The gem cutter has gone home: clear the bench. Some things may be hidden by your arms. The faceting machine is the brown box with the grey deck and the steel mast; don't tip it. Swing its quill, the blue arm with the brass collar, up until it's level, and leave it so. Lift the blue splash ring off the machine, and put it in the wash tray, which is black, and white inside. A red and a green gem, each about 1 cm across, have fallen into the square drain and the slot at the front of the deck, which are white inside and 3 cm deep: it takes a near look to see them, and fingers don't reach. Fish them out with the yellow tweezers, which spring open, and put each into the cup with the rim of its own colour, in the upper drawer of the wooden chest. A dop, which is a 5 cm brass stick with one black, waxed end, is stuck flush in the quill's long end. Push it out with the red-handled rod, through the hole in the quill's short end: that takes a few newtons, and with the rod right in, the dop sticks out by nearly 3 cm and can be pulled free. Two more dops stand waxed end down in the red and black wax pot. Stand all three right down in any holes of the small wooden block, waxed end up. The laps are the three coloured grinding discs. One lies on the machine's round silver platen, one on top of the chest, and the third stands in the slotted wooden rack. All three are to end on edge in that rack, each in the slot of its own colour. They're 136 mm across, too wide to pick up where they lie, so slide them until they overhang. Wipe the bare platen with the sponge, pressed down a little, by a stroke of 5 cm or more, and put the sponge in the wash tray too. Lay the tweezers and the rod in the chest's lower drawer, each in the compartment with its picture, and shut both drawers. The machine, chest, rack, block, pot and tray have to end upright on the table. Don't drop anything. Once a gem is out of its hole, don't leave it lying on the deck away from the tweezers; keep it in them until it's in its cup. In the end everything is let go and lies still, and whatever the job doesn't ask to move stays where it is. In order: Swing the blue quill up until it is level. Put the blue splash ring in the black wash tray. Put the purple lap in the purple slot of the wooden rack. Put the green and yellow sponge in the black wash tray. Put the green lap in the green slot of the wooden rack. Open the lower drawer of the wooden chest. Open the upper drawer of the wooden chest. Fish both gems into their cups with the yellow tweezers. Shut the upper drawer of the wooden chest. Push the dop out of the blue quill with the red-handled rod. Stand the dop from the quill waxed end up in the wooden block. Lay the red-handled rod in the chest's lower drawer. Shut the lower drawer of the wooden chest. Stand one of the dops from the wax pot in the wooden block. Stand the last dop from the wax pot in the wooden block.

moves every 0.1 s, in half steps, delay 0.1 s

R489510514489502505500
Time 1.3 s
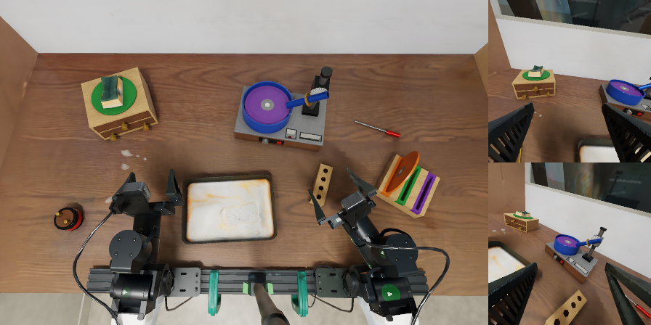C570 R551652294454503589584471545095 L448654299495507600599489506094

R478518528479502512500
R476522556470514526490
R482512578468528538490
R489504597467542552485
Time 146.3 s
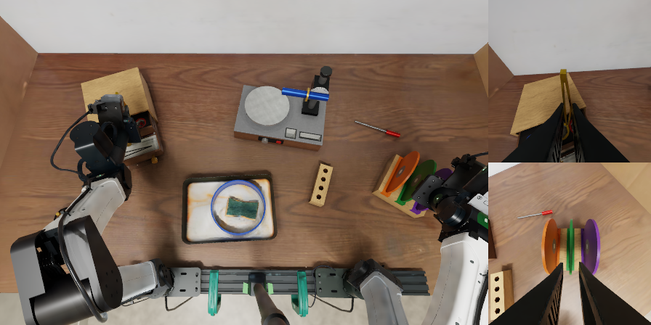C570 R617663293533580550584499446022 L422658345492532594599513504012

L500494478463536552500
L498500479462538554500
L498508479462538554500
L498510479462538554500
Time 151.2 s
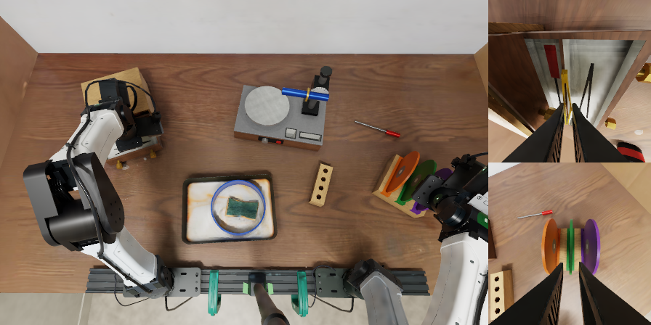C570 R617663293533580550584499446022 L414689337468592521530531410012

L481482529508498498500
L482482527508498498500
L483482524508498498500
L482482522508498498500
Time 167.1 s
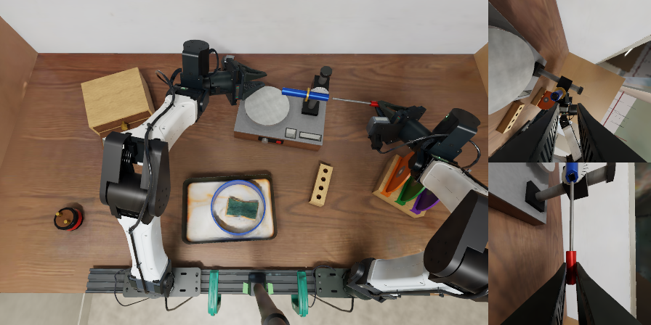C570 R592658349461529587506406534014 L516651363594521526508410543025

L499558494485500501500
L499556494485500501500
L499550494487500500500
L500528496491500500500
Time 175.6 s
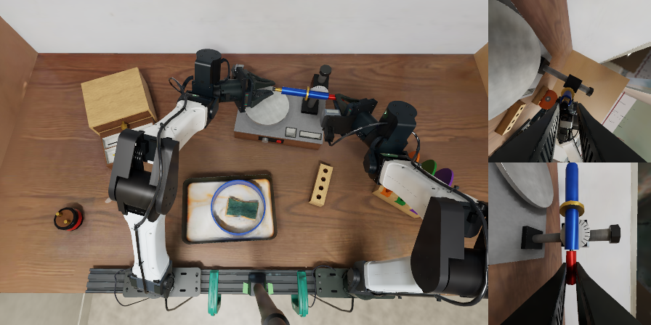C570 R564658354462529588505406533014 L523657360595522523509412546026

L513516503490492503500
L507514505492492502500
L501514506494492501500
L498512505494494501500
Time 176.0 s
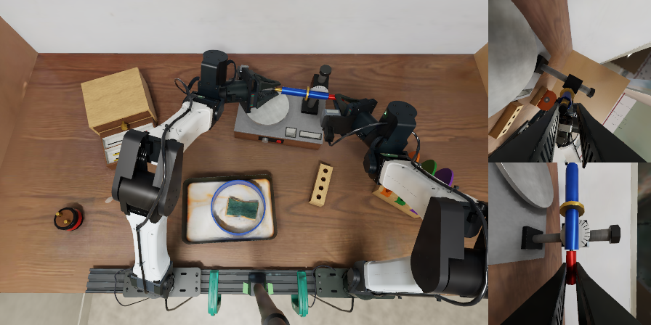C570 R564658354462529588505406533014 L526657360594522524509412547026

L497514504494494501500
L497514504494494501500
L497516504494494501500
L498514501494496501500
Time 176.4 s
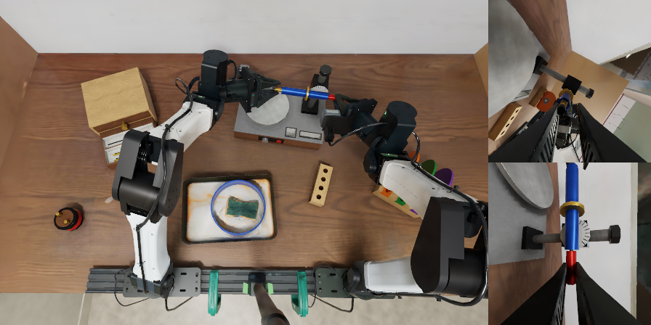C570 R564658354462529588505406534014 L526657360594522525508412547026

L498512501
L500508500
L499508498
L499508498
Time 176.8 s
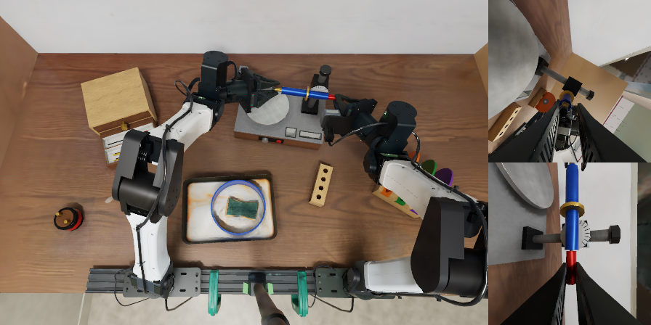C570 R564658354462529588505406534014 L525658361594523527507413549026

L500506500
hold
hold
L500502500500500500474
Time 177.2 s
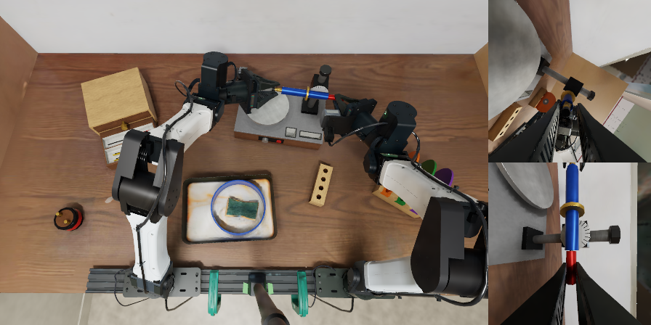C570 R564658354461529587505406534014 L525658361594523527507413550026

L500502500500500500474
L501500502500500500491
L501498502502500499491
L501498502502500499491
R512500501500502500490
R521500501500504500490
R534500501
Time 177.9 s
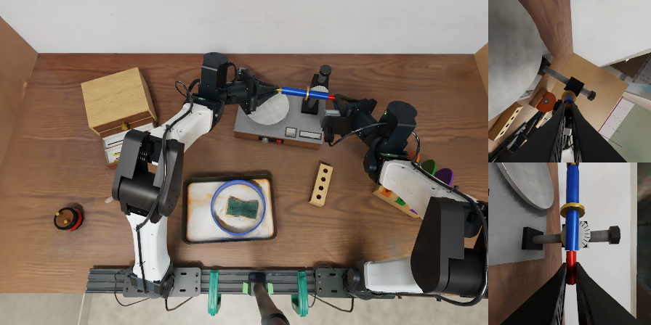C570 R564658353461529587504406533014 L525659360594523526507414550009

R547500499
R559500498
R575500499498508501490
R582502500498508501490
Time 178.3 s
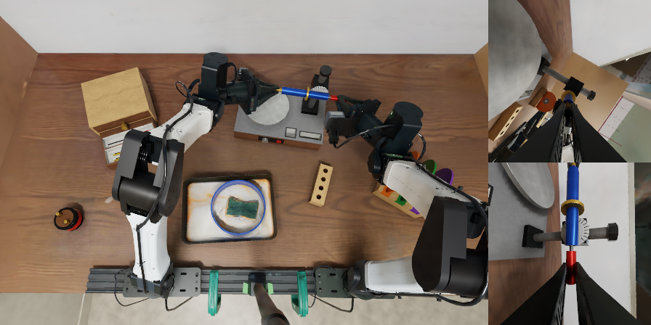C570 R567658352458528586504406533014 L525659360594523526507414550009

R587500500499510498490
R589500503500510496490
R589500505500510496490
R592500506500512496490
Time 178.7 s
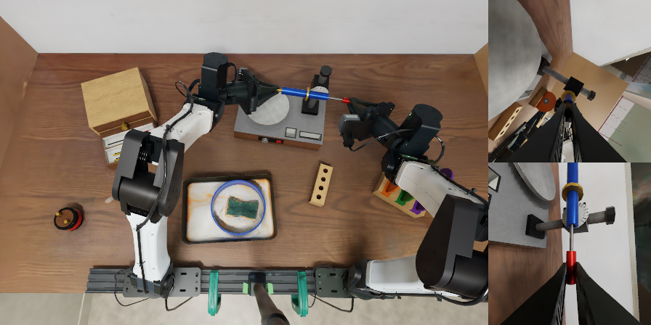C570 R574658350456528585505406534014 L526659360594523526507413550009

R590500507499514494490
R588500508501514493490
R588500510501516493490
R586500511501516493490
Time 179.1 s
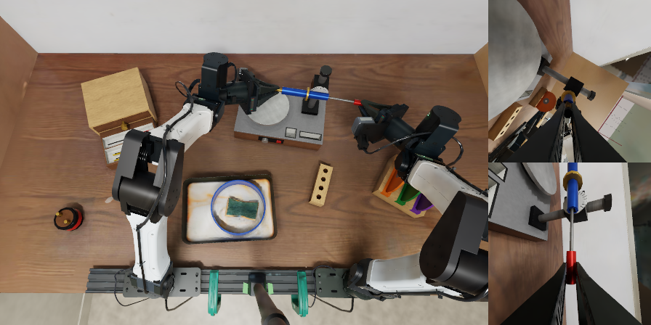C570 R582658349453528584506406534014 L526659360594523526507413550009

R581500511500518491490
R573500513500518491490
R565500515500518491490
R559502516500518491490
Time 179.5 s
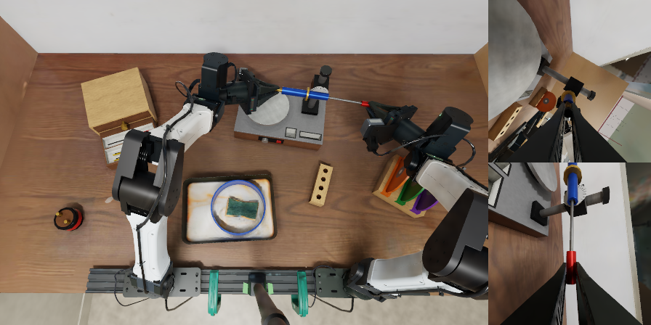C570 R586658348451527583506406534014 L526659360594523526507413549009

R557502516500520491490
R554502516500520491490
R554502516500520491490
R554502516500520491490
R554502516500520491490
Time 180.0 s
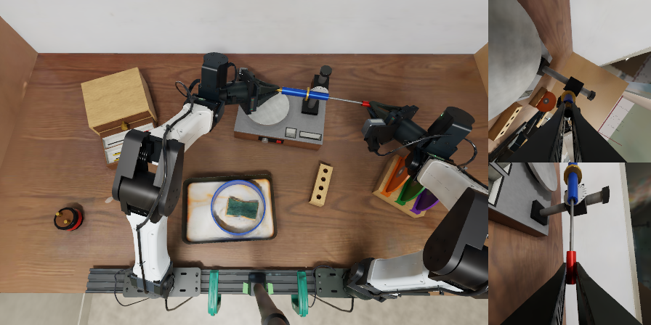C570 R586658348451527583505406534014 L526659360594523526507413549009

R550502516498520492490
R541502515498520492490
R535502516498518492490
R524496513500514496490
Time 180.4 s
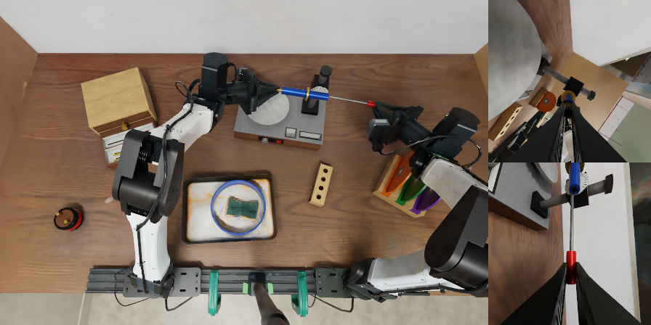C570 R591659348455529585505406534014 L526659360594523526507413549009

R512488510501508497490
R504488505
R499488503
R496490500
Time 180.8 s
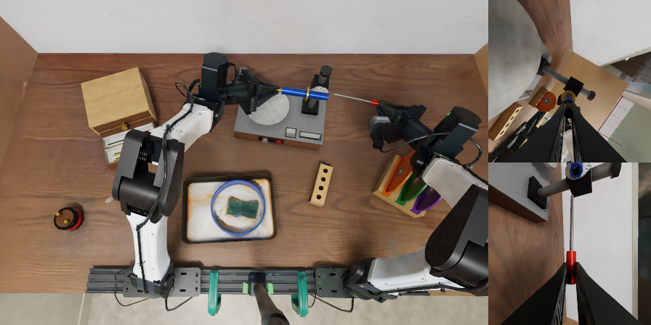C570 R593660350460530587504406535014 L526659360594523526507413550009

R496490500
R496490500
R495492498
R495494498
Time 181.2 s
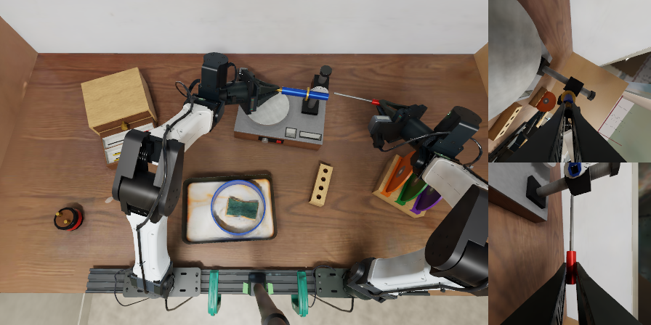C570 R594659350461530587505406535014 L526659360594523526507413550009

R495494498
R495494498
R496494497
R496494497
R496496497
hold
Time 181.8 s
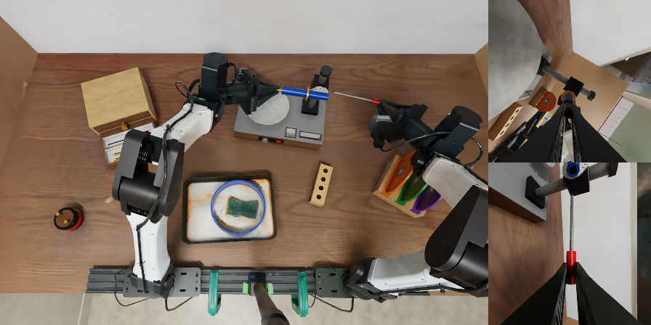C570 R594659350461530587505406535014 L526659360594523526507413550009

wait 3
L493498504
L486494507
L476492510
L468490511
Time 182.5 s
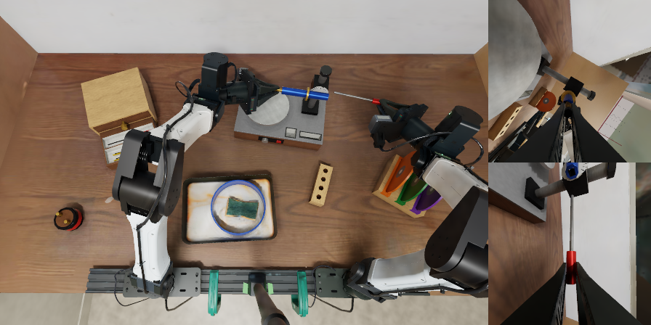C570 R593658350460530587505406534014 L526659360594523526507414550009

L453488512
L440486514
L434484506505498502491
L437482493507500505491
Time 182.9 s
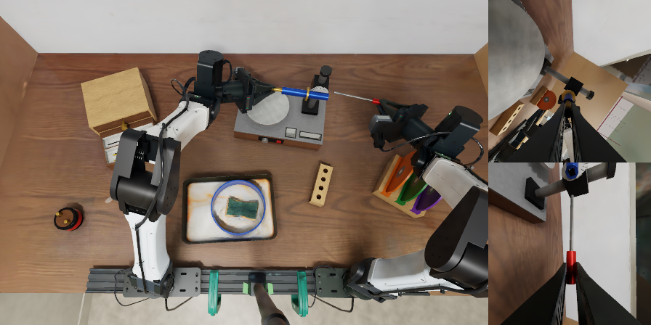C570 R593658350460530587505406534014 L523659361594523524508415551009

L452484452515506513491
L472478407522514518491
L480480360531524527491
L480492341537528535491
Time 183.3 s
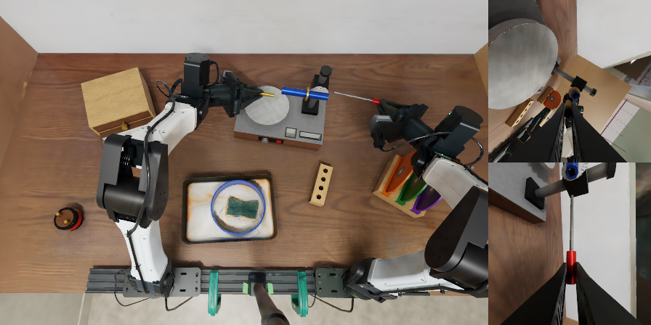C570 R593658350460530587505406534014 L515660358592529525512415552009

L497508330548534543491
L513518327553538550491
L531528331559542556491
L537536339559544560491
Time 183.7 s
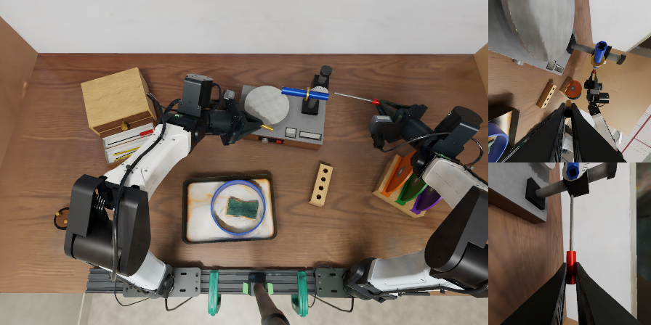C570 R593659350460530587505406534014 L515659330587546517540414532009

L543544356558542563491
L545552369555538567491
L549556387554534569491
L548558398552530570491
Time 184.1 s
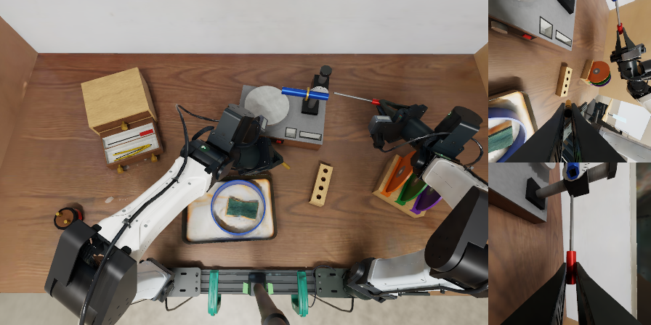C570 R593659350460530587505406535014 L526661309576563514564423499009

L556556423552526570491
L571542450556524568491
L591538486557520566491
L596544509557516566491
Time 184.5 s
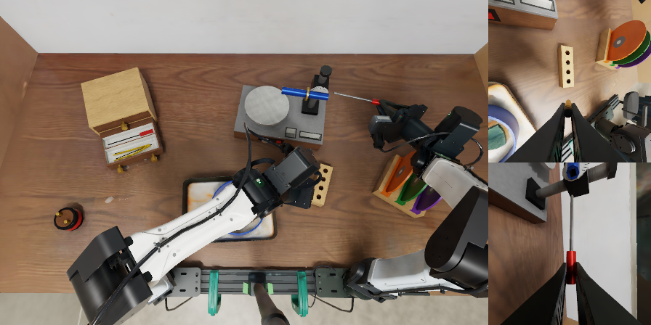C570 R593659350460530587505406535014 L544668290553583519583456465009

L574542524549512558491
L549536527543510552491
L510538524530506539491
L487546520519504526491
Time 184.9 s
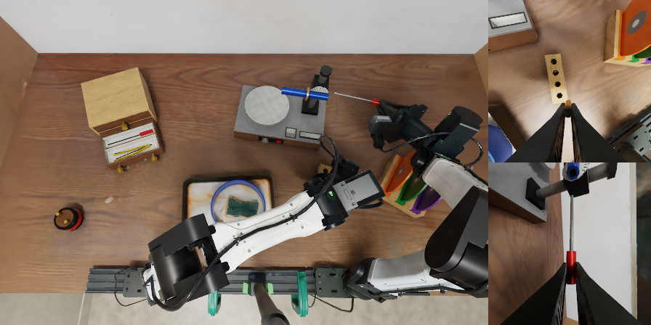C570 R593659350460530587505406535014 L560675291531588535587488452009

L471548510511502519491
L475548503507502514491
L470550497502504517491
L468552494500504518491
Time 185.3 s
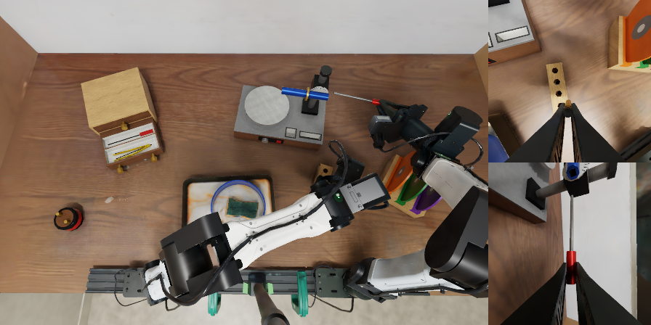C570 R593659350460530587505406534014 L561677294529586541587493452009

L469546491499504516491
L469544491499504516491
L468542489497502517491
L468540489497502517491
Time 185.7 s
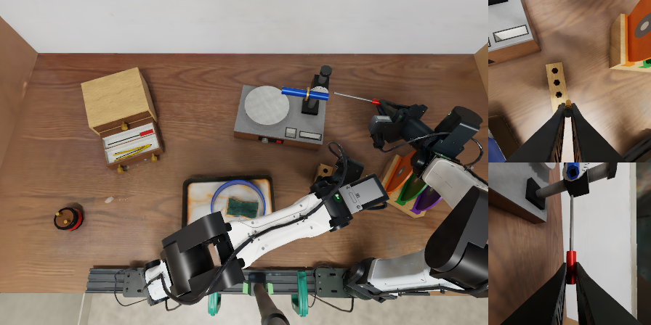C570 R593659350460530587505406534014 L561678295529586542587494451009

L468540489497502517491
L468538489497502517491
L473532491498504514491
L481522494498502510491
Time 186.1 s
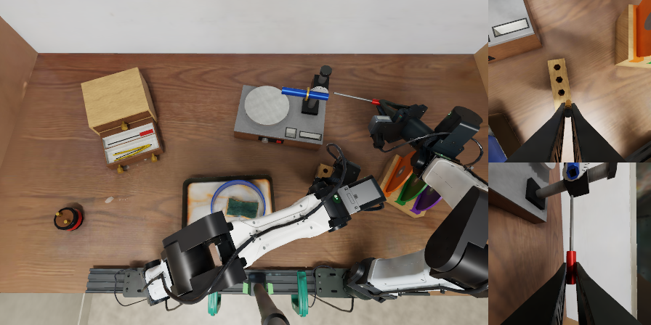C570 R593659350460530587505406534014 L559681294526587541587497451009

L489510496
L496502497
hold
hold
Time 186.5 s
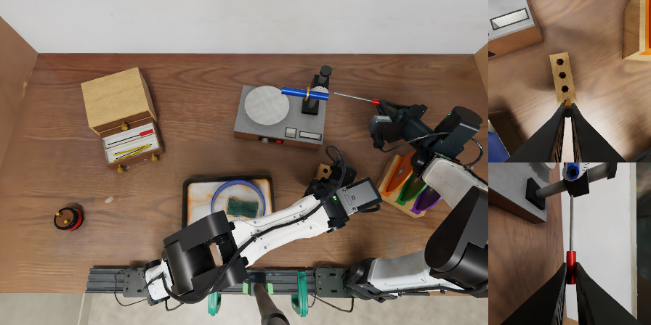C570 R593659350460530587505406534014 L557683293524588541587499451009

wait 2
L498506496
L498510496498502501491
L498516496497502504491
L502516499
L502516499497500504491
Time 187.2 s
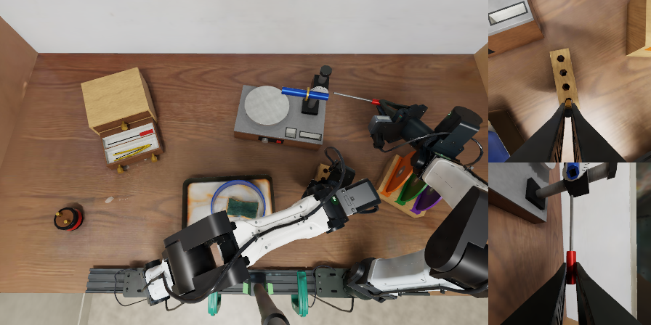C570 R593659350460530587505406534014 L557684293522589540587501450009

L502512499
L502508499
L504504500
L504498500
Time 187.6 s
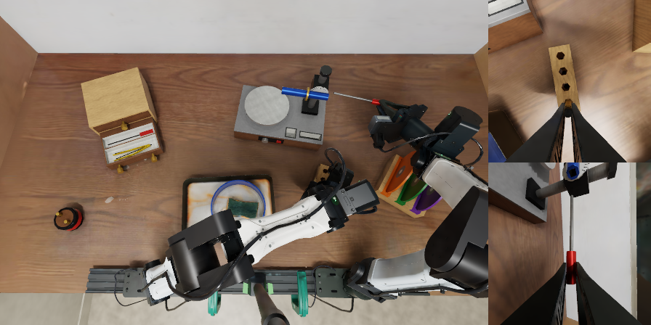C570 R593659350460530587505406534014 L556687293520590539587502450009

L504496500
L504496500
L504496500
L504496500
L504496500
L504496500
L504496500
L504496500
L504496500
L504496500
L501504502
L496512502
L495520503500500496491
L492530502502498495491
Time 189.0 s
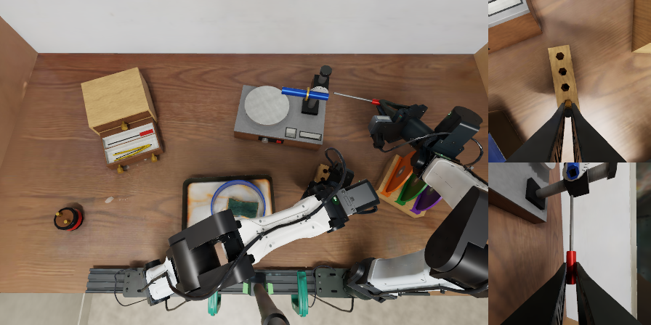C570 R593659350460530587505406534014 L557687293521589539587501450009

L487530502500498496491
L488522503501498497491
L488514503501498497514
L488510503499498498513
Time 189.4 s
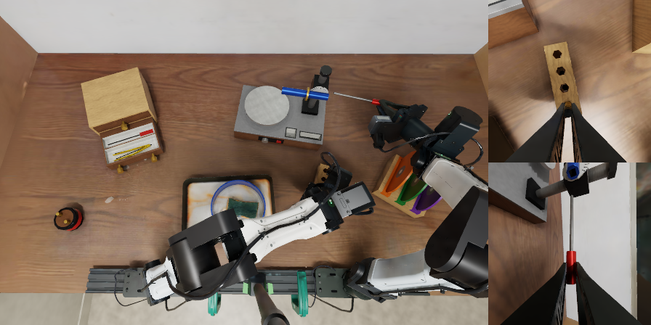C570 R593659350460530587505406534014 L557690293524588540587499450010

L488508503500498500510
L487508502
L487508502
L490506503
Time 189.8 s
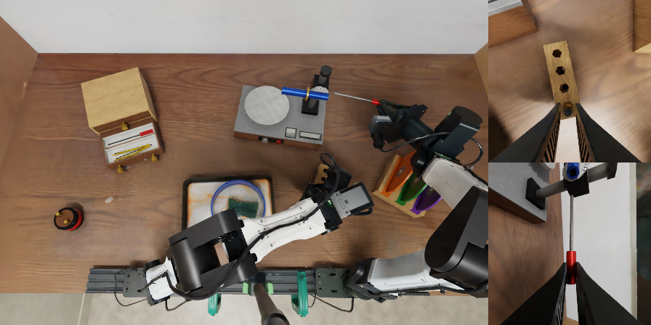C570 R593659350460530587505406534014 L557690293524588540587499450021

L500488504503500496500
L510472506503500492500
L511452508504500489500
L514434511505500487500
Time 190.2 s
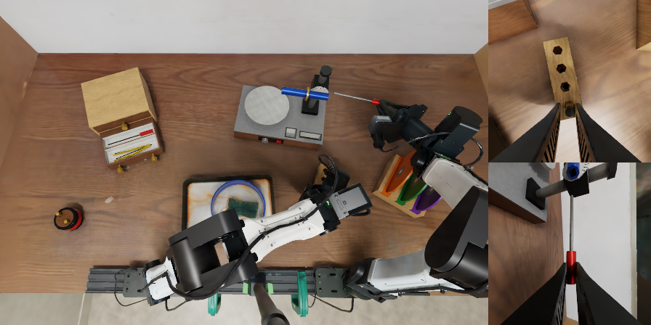C570 R593659350460530587505406534014 L557692293524588540587499450021

R505486496502500499490 L491412518505502488500
R506474490 L468396525506506490500
R505458478504500498490 L423396542509516496500
R507448470 L382414549511528504500
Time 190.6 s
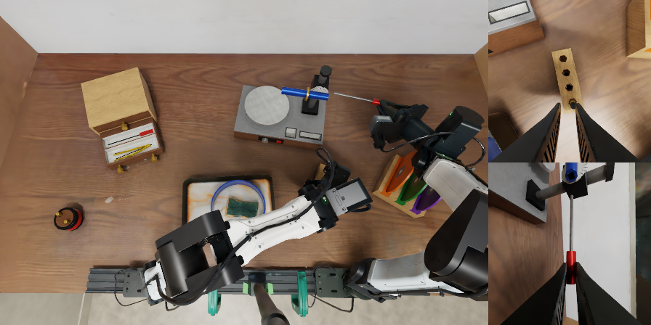C570 R593658349460530587505406535014 L555685294526587541586497450021

R491450442504496500490 L362430550512538510505
R473462418503492501490 L365432548514548511505
R429480410502482504490 L374430542514554511505
R396490415502474504490 L375430539515558513500
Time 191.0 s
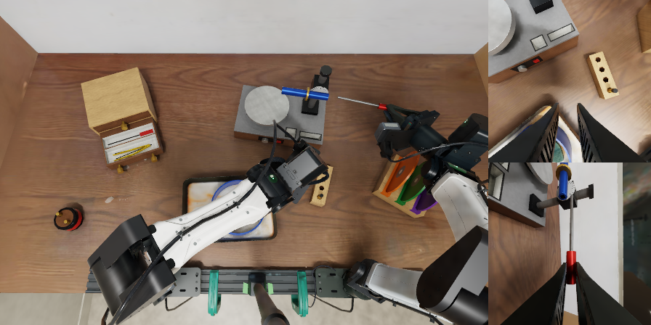C570 R592650340460529587504406534014 L533673303529586542581501442025

R363508447501472506490 L375434537513560514500
R336522476499470507490 L376436534513562514500
R336530494495474509490 L378438533515564513506
R352534499491484509490 L382434531517566512506
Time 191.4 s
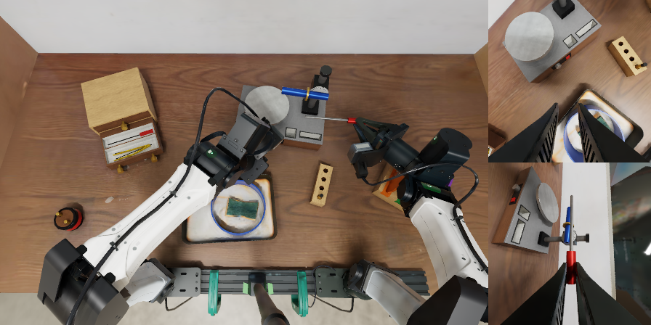C570 R567648329444525579498404528014 L506663313530587539566511425029

R361530504493492508490 L386426536519566511505
R365530506492494506490 L392412544523568506500
R367538510489496505490 L394406548525570506500
R369544515487498506490 L396416547525572506500
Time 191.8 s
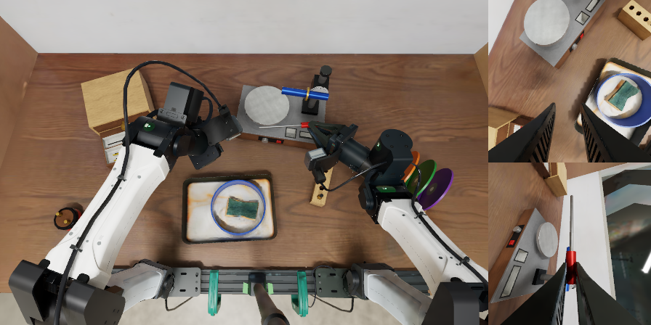C570 R542648327433521571496403524014 L485658317531589533549515414035

R370542517489500505490 L416438537521570506500
R369534520493500504490 L433454526518568505500
R378518524497504504490 L480476519516556501505
R386502527500506504490 L512496516517542498505
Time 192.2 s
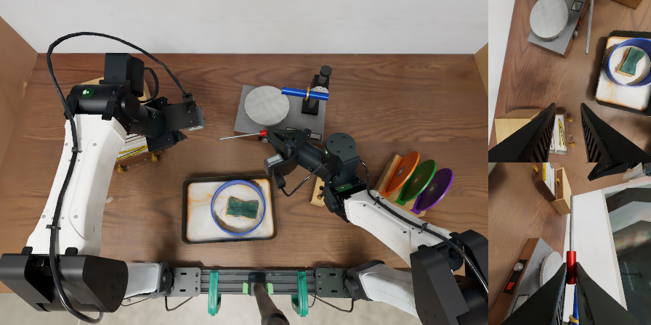C570 R514655325425521563494404526014 L465649322535590526521520404036

R406500526500512504490 L523500511512528497500
R421498525499514503490 L519498506507516496500
R439500526499516503490 L518500500502512495500
R451500526499516503490 L517500498500508496500
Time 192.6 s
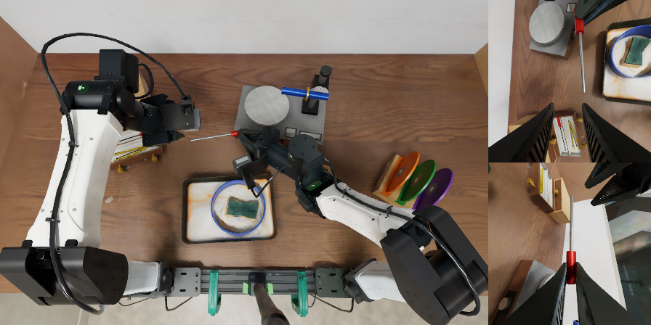C570 R498655325424520562495403525014 L465648324537589527510525404039

R469504527497514504490 L515500499500508496500
R479502526497514504490 L515500499500508496500
R487500524499512503490 L513500500500506496500
R489498519499508503490 L509500500
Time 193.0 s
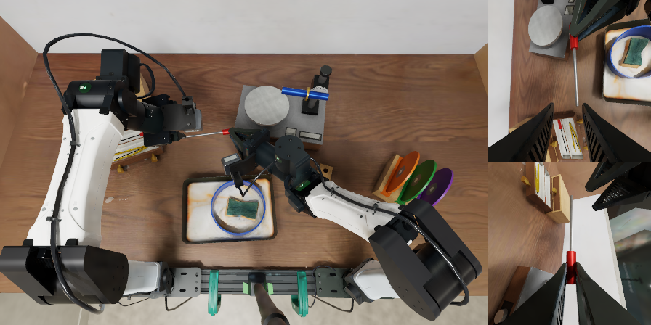C570 R494655326427520565496403525014 L466648324539588527508526404039

R491500518499506503490 L504498500
R490500516
R490500516
R490502516
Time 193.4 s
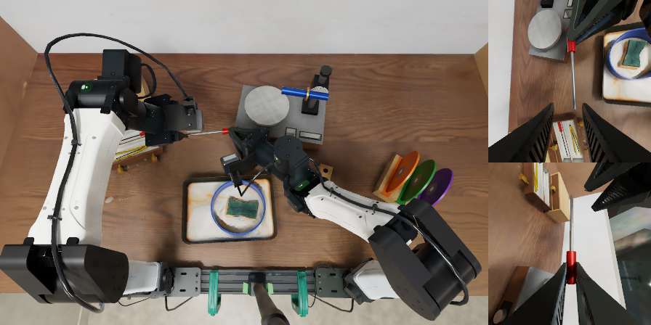C570 R493655327427520566496403525014 L467648324540588526507525404039

R493502512
R495500507
R497498504
hold
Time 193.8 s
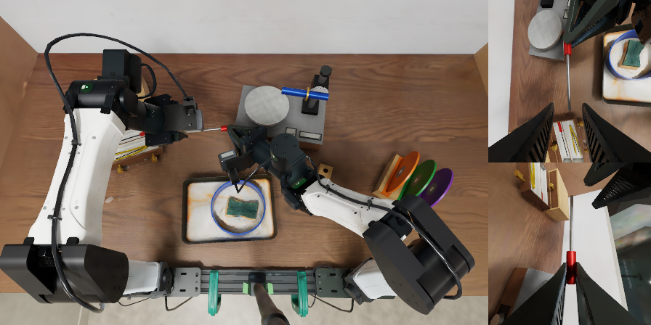C570 R493656329428520567497403526014 L467648324540588526507525404039

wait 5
L501504502
L504510503
L509520505497500499496
L511530504
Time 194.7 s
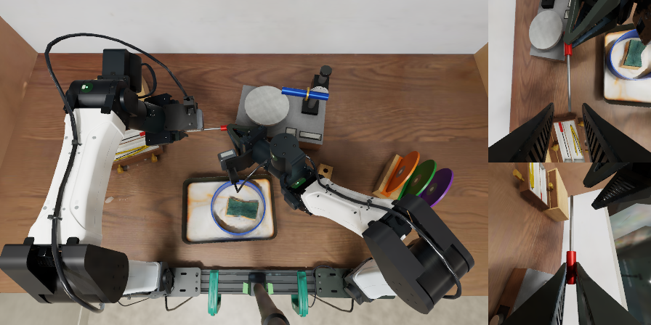C570 R492655329428520567498403526014 L467648325540588527507526404039

L513542503496498500492
L514546502496498500494
L512542501494496501494
L510538502494496501500
